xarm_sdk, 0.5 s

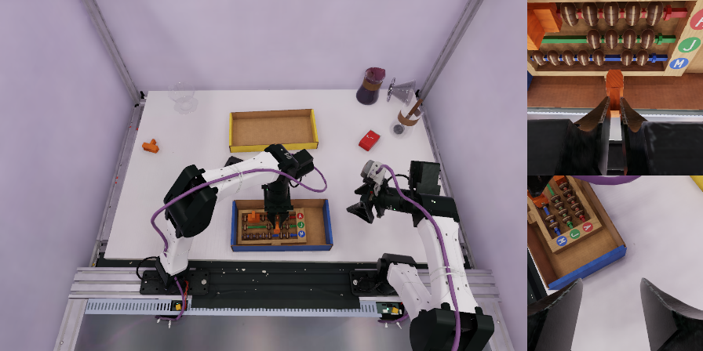R 191 -207 171, 41 78 -47, 88 -47 -1, 58. L 156 6 85, -13 1 -99, 3 -100 -1, 9. Camera -179 25 966, 49 2 -87, 1 -100 -2
right.set_servo_cartesian([190.6, -207.5, 170.5, -178.7, -61.7, 60.5])
right.set_gripper_position(575)
left.set_servo_cartesian([155.8, 5.8, 85.0, -179.2, 7.6, 1.8])
left.set_gripper_position(93)

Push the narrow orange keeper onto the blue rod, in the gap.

right.set_servo_cartesian([190.5, -207.4, 170.4, -178.5, -61.7, 60.3])
right.set_gripper_position(576)
left.set_servo_cartesian([154.8, 8.6, 86.8, -178.6, 7.9, 2.0])
left.set_gripper_position(0)
